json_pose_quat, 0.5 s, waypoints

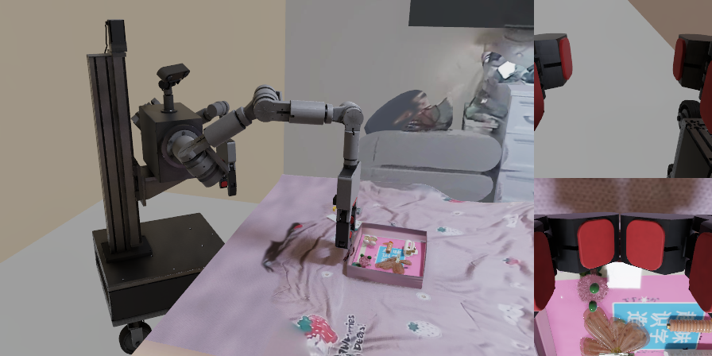R 476 -718 33, 0 0 -100, 68 73 0, 1. L 465 425 -160, 2 -1 -100, -3 -100 1, 106. Base. Head -52 38. Camera -405 -2050 859, 38 86 -34, 91 -41 0
{"right": {"position": [0.476, -0.718, 0.033], "rotation": [0.002, -0.366, -0.930, -0.001], "gripper": 0.001}, "left": {"position": [0.465, 0.425, -0.160], "rotation": [0.007, 1.000, -0.014, 0.010], "gripper": 0.106}, "base": [0.000, 0.000, 0.000], "head": [-0.909, 0.662]}

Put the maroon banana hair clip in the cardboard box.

{"right": {"position": [0.477, -0.722, 0.026], "rotation": [0.002, -0.367, -0.930, 0.000], "gripper": 0.000}, "left": {"position": [0.465, 0.424, -0.160], "rotation": [0.008, 1.000, -0.014, 0.010]}, "base": [0.000, 0.000, 0.001], "head": [-0.907, 0.662]}
